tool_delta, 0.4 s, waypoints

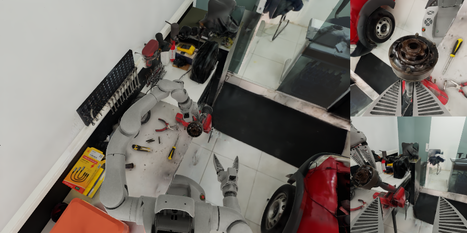R 314 1173 422, 10 35 93, 99 -1 -10, 119. L 155 1181 670, 37 93 2, -93 37 -1, 23. Camera 1562, 2 86 50, 100 -2 0

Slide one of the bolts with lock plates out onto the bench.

R500500500500500500499 L501501500500500500481
